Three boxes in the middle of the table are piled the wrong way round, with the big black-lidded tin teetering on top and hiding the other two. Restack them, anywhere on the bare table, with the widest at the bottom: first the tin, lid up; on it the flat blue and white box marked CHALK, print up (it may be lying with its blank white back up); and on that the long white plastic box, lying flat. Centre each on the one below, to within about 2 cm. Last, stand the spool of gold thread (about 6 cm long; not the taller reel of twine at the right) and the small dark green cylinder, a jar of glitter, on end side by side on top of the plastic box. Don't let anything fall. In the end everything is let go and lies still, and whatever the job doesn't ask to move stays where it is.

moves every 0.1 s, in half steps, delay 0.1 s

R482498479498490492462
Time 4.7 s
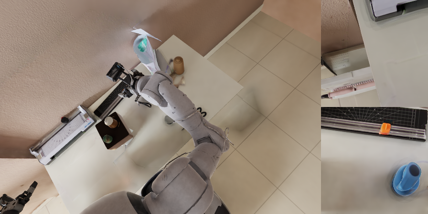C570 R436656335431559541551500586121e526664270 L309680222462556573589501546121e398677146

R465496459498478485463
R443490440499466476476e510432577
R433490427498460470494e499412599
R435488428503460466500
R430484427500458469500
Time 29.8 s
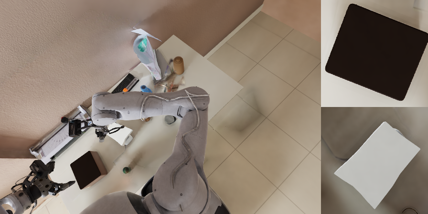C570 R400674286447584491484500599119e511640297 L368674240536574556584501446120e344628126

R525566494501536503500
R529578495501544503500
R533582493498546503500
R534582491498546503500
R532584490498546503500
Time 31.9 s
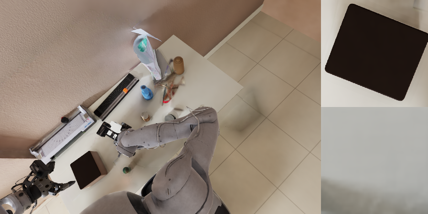C570 R410710286447580529548501588111e521655284 L368674240536574556584500446120e344628126

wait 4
R498470499 L500498512503494488500
R498438499496500502490 L498494522504488474500
R481426500483498523490 L493492533505482458500
R468434501468500539490 L492488542506478449500
R475452503463502540490e551510461 L488490545504476448500
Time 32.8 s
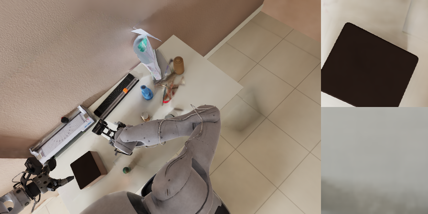C570 R406698284435574516545520587111e524654283 L368671247548560564587478455120e344631128

R477460502463502540490e544516457 L488488545504476448500
R477466499461504539490 L491488544507476448500
R477466499461502539490 L491490544507476448500
R473464497462502542490 L491492544505476447500
R474466500461502539490 L491490544504476448500
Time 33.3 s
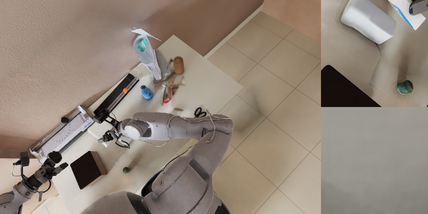C570 R398686283411545494527563572110e531658274 L366667259555529578574439471120e347640132

R472466496460500541490 L491490544504476448500
R470464502460502541490 L491490544507476448500e531552518
R469464500460502541490 L491490544507476448500e536556518
R471462498460502541490 L492490542505476447500
R469462497460500541490 L492492535505480456500
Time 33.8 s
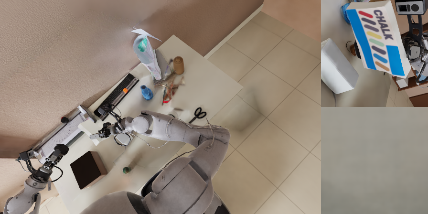C570 R391676281401504484496590544110e527667265 L364663270543500590542412479120e353651137

R468462499460500541490e446548451 L495496527504486464500
R471468498466500535490e447542457 L496498514502492482500
R477472499472502530490 L498502503
R487484499486500515490
R494494498
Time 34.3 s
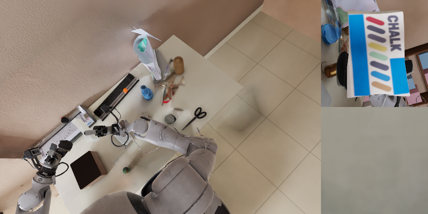C570 R385669280405473486471594519110e518675257 L363662274537492593529406480120e356655139

R499494502
R499496502
hold
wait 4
L519502519
L537504535
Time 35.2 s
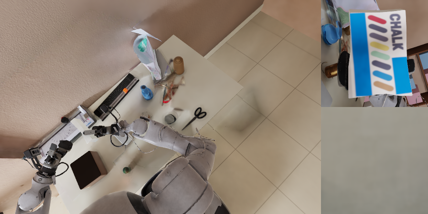C570 R385668280405473486470594519110e517675257 L364663275536493593530407481120e357657141

L566504553
L577506565501500498500
L571504559
L557502548e530528545
L534500533e523520531
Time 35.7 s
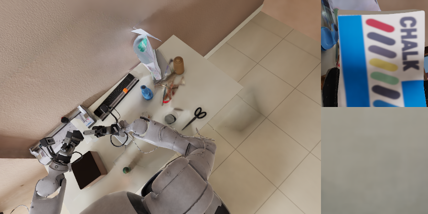C570 R385668280405473486470594519110e517675257 L379665289536492593530407481120e362662150

L522498521
L510502511
L507500504
hold
hold
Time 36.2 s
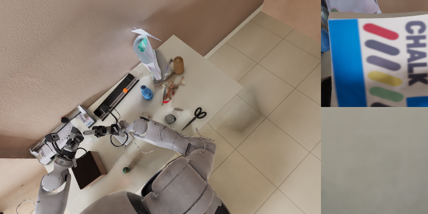C570 R385668280405473486470594519110e517675257 L382665291536492593529406480120e364664153

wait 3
L500498500500500500460
L500498500500500500460
L500498500500500500460
L500498500500500500460
L500498500500500500460
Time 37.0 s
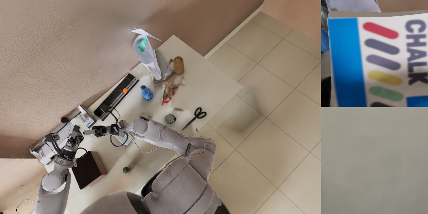C570 R385668281405473487470594519110e517675257 L382665291536492593529406481094e364664154

L500498500500500500460
hold
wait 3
R500502500500500500514
R500502500500500500511
R500502500498500499509
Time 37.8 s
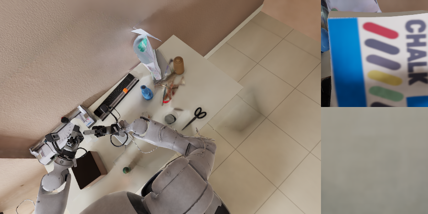C570 R385668280405473486470593520118e517675257 L382665291536492593529406480094e364664154

hold
R523502524
R545504545
R547522553509498478500 L478500479
R537534547517494454500 L459500457501502503490
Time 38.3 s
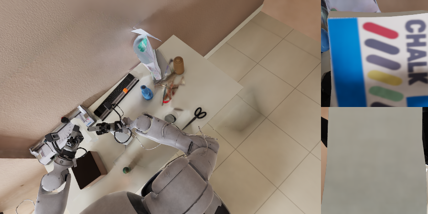C570 R391671286403479485476595520119e521672261 L381664290536492593529406480094e363662152

R523524531523492448500 L463516446498514522490
R509518520523490448500 L480532445496526540490
R502518511523490448500 L488536452496530547490
R500518512523490448500 L492536457496530547490
R498518511523488448500 L495534459496530547490
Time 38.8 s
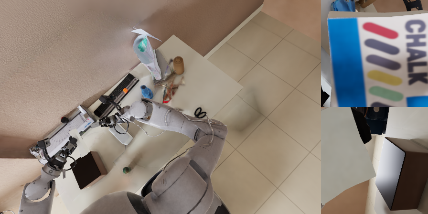C570 R394680291408532478522590537119e524661276 L377671276556508582552419473094e355656148

R499516513523488448500 L493536458496530547490
R499514513523490448500e440472554 L493536458496530547490e482478503
R496512514523490448500e428470554 L493536458494530546490e485482505
R491512511520488449500 L493532458495530544490
R491514514520488449500 L493532458497530546490
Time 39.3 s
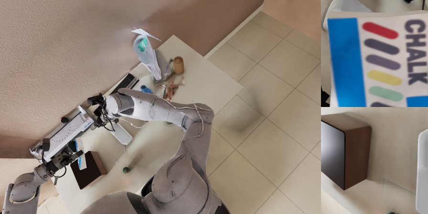C570 R396687294439577480557560556119e509652289 L376681265567539563572445457093e350649149

R491512514522490450500 L496532457497530546490
R493514512522490450500 L496532457496530547490
R491516511522488447500 L496532457496532547490
R493518512522490447500 L497532456497532546490
R491510511518492457500e399422510 L496534457497532546490
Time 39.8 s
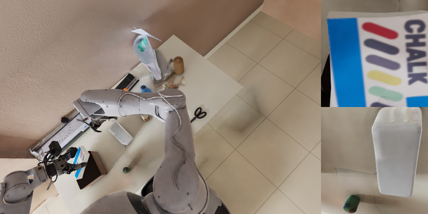C570 R396694297485599493570516569119e486638298 L376690254559568543574476437093e346644149

R492508509515492465500e415418503 L497534456495532544490
R495502511512496481500 L499534457495532544490
R496496507505500496500 L497536456496532547490
L500548469497522531490
Re497472505 L502560482499512516490
